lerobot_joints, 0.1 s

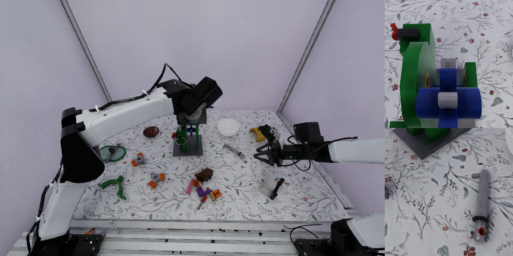R joints 4 84 35 0 -45 -31, 315 -260 102, 39 74 -55, 82 -55 -16, 44. L joints -56 130 133 -64 -37 -47, 390 20 236, 71 3 -70, 3 -100 0, 10. Camera -74 2 598, 74 3 -67, 2 -100 -2
{"right_j1.pos": 3.7, "right_j2.pos": 84.2, "right_j3.pos": 34.6, "right_j4.pos": 0.1, "right_j5.pos": -44.8, "right_j6.pos": -30.9, "right_grip.pos": 46, "left_j1.pos": -55.7, "left_j2.pos": 129.7, "left_j3.pos": 132.9, "left_j4.pos": -63.6, "left_j5.pos": -37.4, "left_j6.pos": -47.1, "left_grip.pos": 10}

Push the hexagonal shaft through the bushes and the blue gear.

{"right_j1.pos": 2.6, "right_j2.pos": 88.2, "right_j3.pos": 30.7, "right_j4.pos": 12.9, "right_j5.pos": -42.7, "right_j6.pos": -22.8, "right_grip.pos": 47, "left_j1.pos": -55.7, "left_j2.pos": 129.7, "left_j3.pos": 132.9, "left_j4.pos": -63.7, "left_j5.pos": -37.4, "left_j6.pos": -47.1, "left_grip.pos": 0}
